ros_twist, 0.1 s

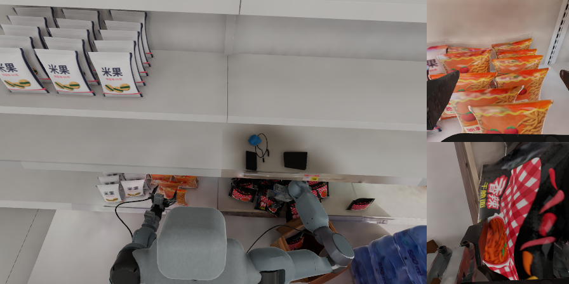R 418 -387 186, 5 29 -96, 99 -17 0, 47. L 413 199 385, 95 -17 -27, -18 -98 1, 101. Camera -82 -36 1602, 55 0 -84, 4 -100 2

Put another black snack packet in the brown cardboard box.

right_twist: {linear: {x: -0.005, y: 0.002, z: 0.011}, angular: {x: 0.00, y: 0.00, z: 0.00}}
right_gripper: {position: 0.041}
left_twist: {linear: {x: 0.000, y: 0.000, z: 0.000}, angular: {x: 0.00, y: 0.00, z: 0.00}}
left_gripper: {position: 0.101}
